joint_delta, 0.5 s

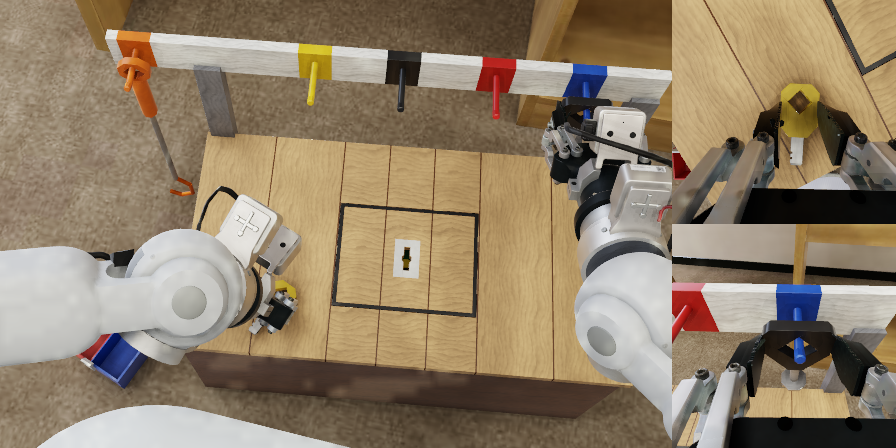R joints -21 39 -33 109 71 -13 44, 609 -157 391, 90 13 -42, 14 -99 0, 52. L joints 11 -35 51 -120 -110 35 -60, 377 130 244, 29 -12 -95, -38 -92 0, 31. Camera 90 -6 1184, 38 9 -92, 22 -97 0

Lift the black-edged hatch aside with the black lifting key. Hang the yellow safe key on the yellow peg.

R469440502587504512521459 L535556493415626365506469
